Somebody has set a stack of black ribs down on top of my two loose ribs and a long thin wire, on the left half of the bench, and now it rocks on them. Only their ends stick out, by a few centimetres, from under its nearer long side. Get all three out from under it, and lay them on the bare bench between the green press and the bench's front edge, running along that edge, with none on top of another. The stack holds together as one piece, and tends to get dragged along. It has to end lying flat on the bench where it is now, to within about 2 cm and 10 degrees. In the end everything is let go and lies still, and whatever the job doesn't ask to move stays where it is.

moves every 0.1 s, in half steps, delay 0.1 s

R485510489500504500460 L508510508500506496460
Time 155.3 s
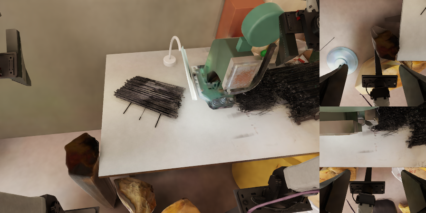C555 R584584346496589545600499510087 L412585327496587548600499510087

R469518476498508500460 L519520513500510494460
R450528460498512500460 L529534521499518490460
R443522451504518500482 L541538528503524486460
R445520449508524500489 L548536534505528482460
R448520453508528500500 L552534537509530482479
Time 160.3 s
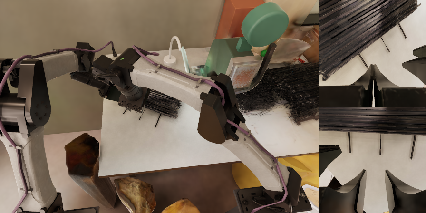C555 R475645350509593536592506462032 L468649361579560506544450425000

R532520506497500482500 L523514485490502491500
R534520504497500482500 L523516483488502491500
R534526506497500482500 L525518481488502491500
R536530508497500482500 L527522477488502491500
R535536510497500484500 L527520477488502491500
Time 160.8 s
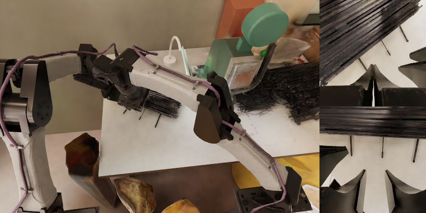C555 R476646351510593536592505462032 L470651361580560506543450425000

R534538508497500484500 L525518481488500491500
R526528509499500486500 L521510485490500491500
R520512509501500490500 L517508485490500491500
R516508509502500492500 L515506483490502493500
R516508509502500492500 L515504483490502493500
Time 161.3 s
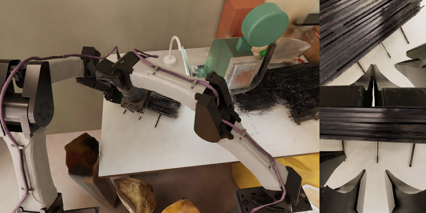C555 R478650351513593534593501462032 L471653361580560507544450425000

R518508509502500492500 L515504481488502493500
R518508507501500490500 L513504483488502493500
R520508507501500490500 L513504483488502493500
R520508507501500490500 L513504483488502493500
R520508507501500490500 L513504483490502493500
R520508507501500490500 L513504483490502493500
R520508507501502490500 L513502485490502493500
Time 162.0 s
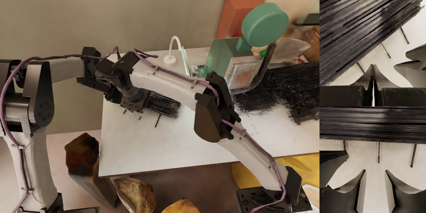C555 R477650352512593534593502462032 L471653361580560506544450425000

R520508507501502490500 L511502485492502492500
R520508505499502490500 L511500487492502492500
R520508505499502490500 L511500487492502492500
R520508505499502490500 L511500487492502492500
R520508505499500490500 L511500487492502492500
R520508505499500490500 L511500487492502492500
R518506503499500490500 L509500488492502494500
R518506501500500492500 L505498490494500496500
R516506501500500492500 L504496492
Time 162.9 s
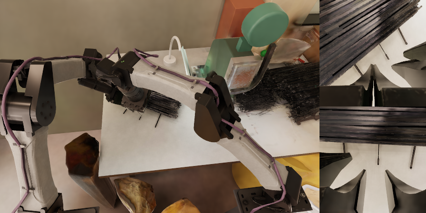C555 R478650352513593535593502462032 L473654360582558504541447426000

R518506499500500492500 L502496494
R516506499500500492500 L500496494
R516506501500500492500 L500498494
R516504501500500492500 L500498494
R516504501500500492500 L500498494
R516504501500500492500 L500498494
R516504501500500492500 L500498494
R516504501500500492500 L500498494
R514504499500502492500 L500498494
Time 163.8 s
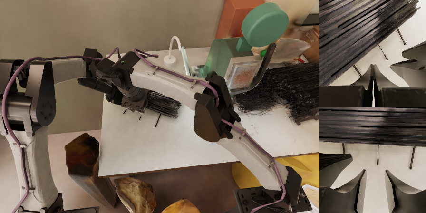C555 R478650352514593535593501462032 L473653360582557504541446427000

R512504499 L500498494
R506504498 L500498496
R504500498
hold
hold
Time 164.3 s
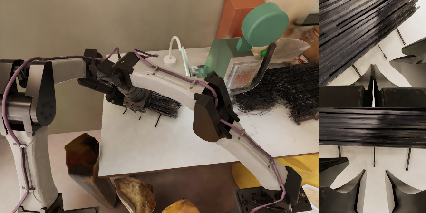C555 R480651352516592534593498462032 L473653359582557504542445427000

hold
hold
R498516500502500504500 L506504502
R494530500502498506500 L510510503500496500500
R494528500502498508500 L510510503
R476500509509498518500 L511512511504494500500
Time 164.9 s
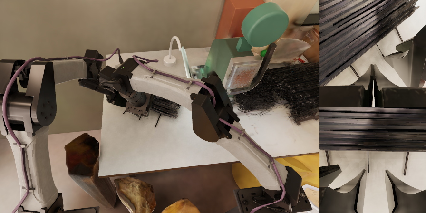C555 R483658351521592532592492462032 L474655357582557502542443430000

R471492513511498519500 L511508521508494500500
R471496513509498520500 L511508525510494499500
R473502511507498518500 L509506528510496499500
R474504509507498516500 L509506528510496501500
R480504507505498512500 L507508528510498501500
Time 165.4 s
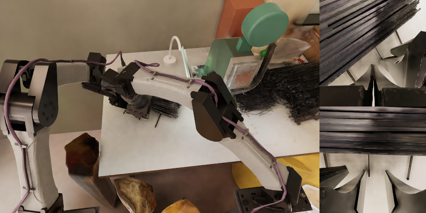C555 R482659351518592534593496463031 L476656358582557504543442431000

R480510507505498512500 L507508528510498501500
R482516505505498512500 L505510528508498502500
R484518505503500510500 L504510530508498502500
R484518505503500510500 L501510528508498502500
R484518505502500508500 L502506530510500501500
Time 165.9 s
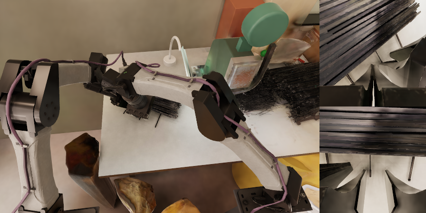C555 R481660352516592535593498463031 L477657358582557503543441432000

R484518505502500508500 L502502530512500501500
R484518503502500508500 L502502530512500501500
R486518503500500508500 L499502528512500501500
R486518503500500508500 L499502528512500501500
R486516501500498506500 L500502530512500501500
R488518501500500506500 L499502528512500501500
R488518501500500506500 L499502528512500501500
